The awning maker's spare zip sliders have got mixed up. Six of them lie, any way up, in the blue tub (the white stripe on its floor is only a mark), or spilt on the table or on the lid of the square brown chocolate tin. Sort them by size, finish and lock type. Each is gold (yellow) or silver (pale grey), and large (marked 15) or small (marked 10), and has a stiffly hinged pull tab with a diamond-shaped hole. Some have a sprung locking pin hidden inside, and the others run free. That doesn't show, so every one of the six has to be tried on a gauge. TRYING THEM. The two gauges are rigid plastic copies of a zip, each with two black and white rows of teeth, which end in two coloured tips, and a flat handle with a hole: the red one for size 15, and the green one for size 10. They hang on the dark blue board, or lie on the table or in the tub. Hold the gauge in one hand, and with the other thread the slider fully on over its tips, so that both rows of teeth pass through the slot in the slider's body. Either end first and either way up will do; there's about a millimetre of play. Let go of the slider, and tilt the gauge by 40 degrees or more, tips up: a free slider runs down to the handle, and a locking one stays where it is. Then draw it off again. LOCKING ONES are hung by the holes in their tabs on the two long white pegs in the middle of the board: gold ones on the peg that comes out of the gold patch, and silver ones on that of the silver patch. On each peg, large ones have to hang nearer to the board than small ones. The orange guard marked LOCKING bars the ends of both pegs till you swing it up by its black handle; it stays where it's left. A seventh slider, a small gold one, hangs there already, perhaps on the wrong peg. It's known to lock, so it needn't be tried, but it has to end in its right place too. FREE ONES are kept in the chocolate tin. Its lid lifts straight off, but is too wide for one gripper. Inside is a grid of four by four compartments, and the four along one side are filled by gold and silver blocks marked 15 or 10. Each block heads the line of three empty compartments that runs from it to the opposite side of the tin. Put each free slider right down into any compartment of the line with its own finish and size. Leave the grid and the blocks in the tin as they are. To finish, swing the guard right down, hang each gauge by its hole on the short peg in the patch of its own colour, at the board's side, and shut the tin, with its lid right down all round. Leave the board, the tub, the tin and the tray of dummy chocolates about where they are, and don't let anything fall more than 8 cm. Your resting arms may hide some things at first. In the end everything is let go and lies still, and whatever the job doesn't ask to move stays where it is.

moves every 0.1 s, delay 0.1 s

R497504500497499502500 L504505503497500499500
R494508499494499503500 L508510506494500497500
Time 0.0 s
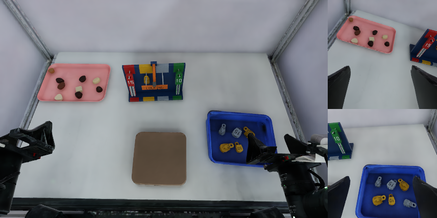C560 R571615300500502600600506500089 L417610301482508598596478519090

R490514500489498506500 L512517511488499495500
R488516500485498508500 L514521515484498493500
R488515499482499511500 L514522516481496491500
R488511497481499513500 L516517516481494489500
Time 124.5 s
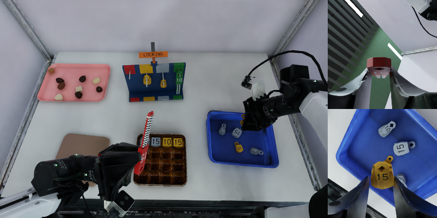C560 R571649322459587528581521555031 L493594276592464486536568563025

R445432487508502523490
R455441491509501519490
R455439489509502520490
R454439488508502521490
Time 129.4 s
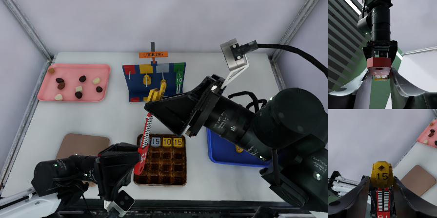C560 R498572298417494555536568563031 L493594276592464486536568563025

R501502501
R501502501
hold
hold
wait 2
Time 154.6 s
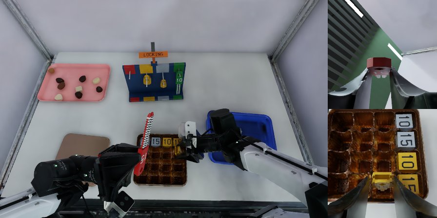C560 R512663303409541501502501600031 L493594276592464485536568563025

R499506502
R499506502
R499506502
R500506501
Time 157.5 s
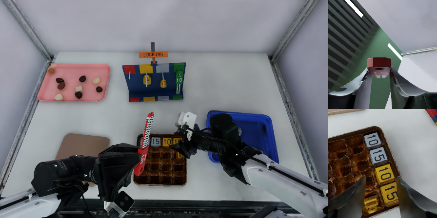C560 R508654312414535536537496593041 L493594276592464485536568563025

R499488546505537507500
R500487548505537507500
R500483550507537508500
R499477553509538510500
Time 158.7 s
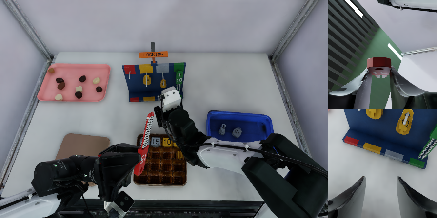C560 R501655345466523591593493537041 L493594276592464485536568563025

R506480524507522509500
R505482519507519508500
R505484516506516507500
R504485515506515507500
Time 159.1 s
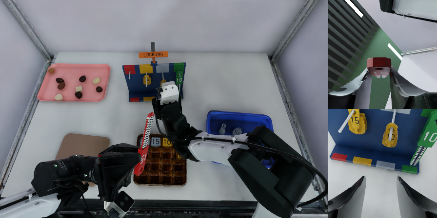C560 R502654352479519596597494522041 L493594276592464485536568563025

R503484514506514507500
R503484514506514507500
R503485511505512506500
R503485508505510506500
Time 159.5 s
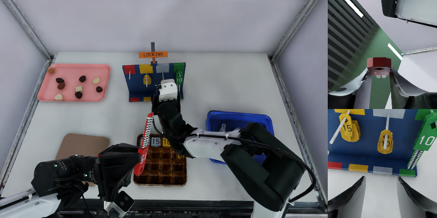C560 R502654355486517598599495515041 L493594276592464485536568563025

R503485505504508506500
R502486503504507505500
R502486503504507505500
R502486503504507505500
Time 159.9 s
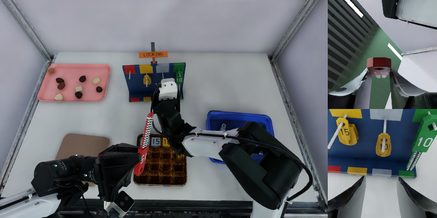C560 R502654356489516598599496512041 L493594276592464485536568563025

R501488503504506505500
R502492502503504503500
R502496501501503502500
hold
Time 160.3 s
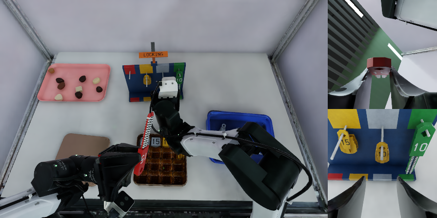C560 R502651357493513599600499507041 L493594276592464485536568563025

hold
hold
R500502499
R499502499
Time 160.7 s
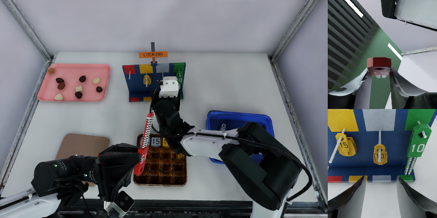C560 R503650357495512599600500506041 L493594276592464485536568563025

R499502499
R499502499
R500502499
R500502499
R500502499
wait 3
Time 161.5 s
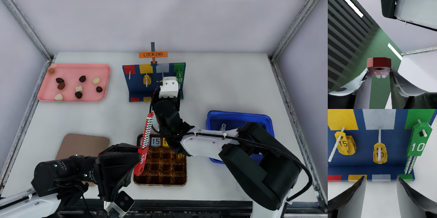C560 R503651357495513599600500506041 L493594276592464485536568563025

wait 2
R499500506
R498500513
R497500518
R498501521
R502504517
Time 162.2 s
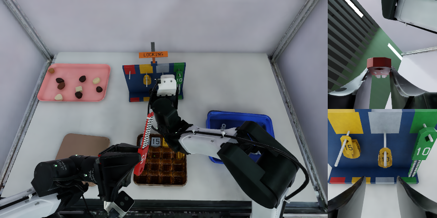C560 R500650359493512599600501507041 L493594276592464485536568563025

R505506516
R506505515
R504504515
R505504515
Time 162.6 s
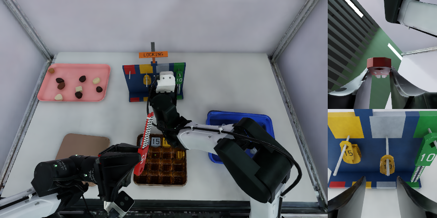C560 R500650362493512599600501507041 L493594276592464485536568563025

R505504516
R505504516
R505504514
R506504510
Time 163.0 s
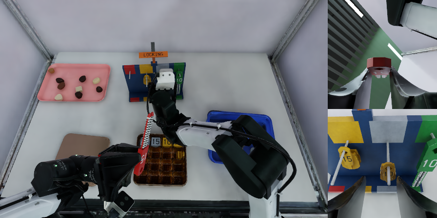C560 R499651365493512599600501507041 L493594276592464485536568563025

R506503507
R506503506
R506503506
R506503506
R506502506
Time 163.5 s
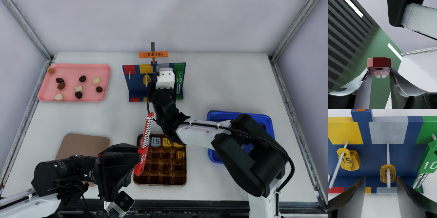C560 R499651366493513599600501507041 L493594276592464485536568563025

R504501504
R502500502
hold
hold
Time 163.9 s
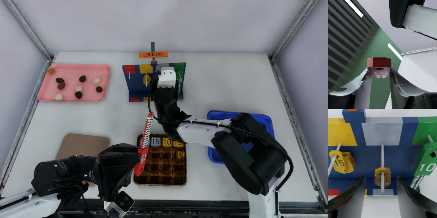C560 R501652367494513599600500506041 L493594276592464485536568563025

hold
R499499500501500501460
R499499500501500501460
R499499500501500501473
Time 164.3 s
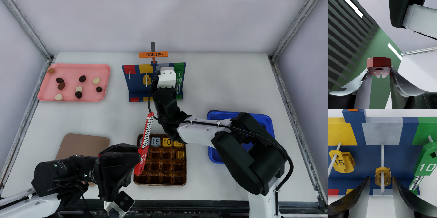C560 R501652367494513599600499506026 L493594276592464485536568563025

R499499500501500501479
R499499500501500501479
R499499500501500501479
R500498497
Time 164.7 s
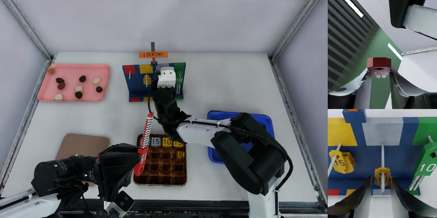C560 R501652368494513599600500506023 L493594276592464485536568563025

R501498494
R502497485
R503496477
R504495468
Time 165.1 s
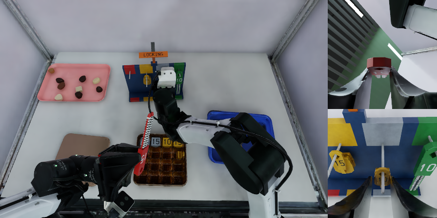C560 R501652367494512599600500506023 L493594276592464485536568563025

R505495461
R505495462
R505496467
R504496473
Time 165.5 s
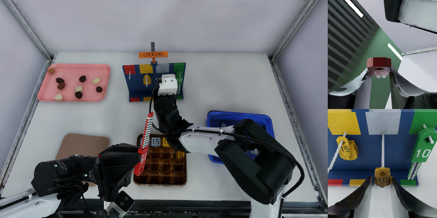C560 R501651359492512599600500508023 L493594276592464485536568563025

R506491478
R500486477502502502490
R493483474504502502490
R478484477506502503490
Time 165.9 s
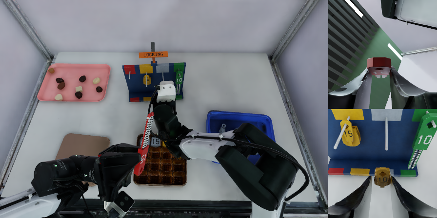C560 R500653354492513599600498509023 L493594276592464485536568563025

R469485483507502503490
R469486491508503503490
R477491506506504502490
R489495514504505501490
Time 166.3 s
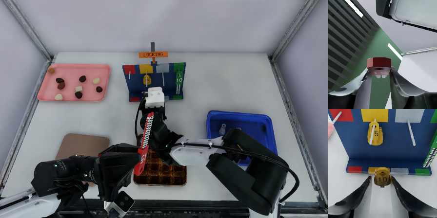C560 R490650349489508599599499511022 L493594276592464485536568563025

R497495517503504500490
R499494516503504501490
R501495515502503501490
R502496514502503501490
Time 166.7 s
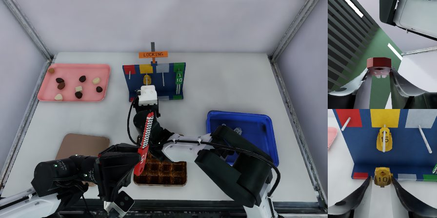C560 R486651353490505599600499510022 L493594276592464485536568563025

R502497513
R501497511
R500496511
R500496510
